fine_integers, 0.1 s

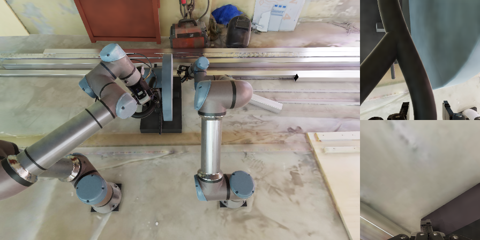R 785 -107 48, 39 34 -86, -70 72 -4, 0. L 334 58 360, -7 -38 -92, -10 -92 38, 45. Camera -191 -41 1084, 52 -2 -85, -3 -100 1
78470,-10652,4778,-9978,24173,2284,0,33400,5819,36029,27471,-1605,-754,4487

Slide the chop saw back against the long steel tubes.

78379,-12069,5375,-9955,24215,2275,3,31925,6327,35859,29067,-4461,-876,5252
